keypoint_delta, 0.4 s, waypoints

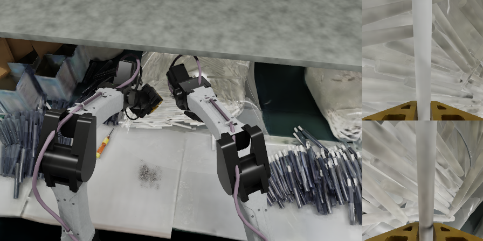R 95 763 589, 45 77 46, 49 -64 59, 8. L -82 769 612, 46 76 46, 66 -64 39, 7. Camera 859, 0 82 58, 100 0 0

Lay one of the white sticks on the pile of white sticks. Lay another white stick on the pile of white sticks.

R499509500505496504497505494 L500511500495504498504495503
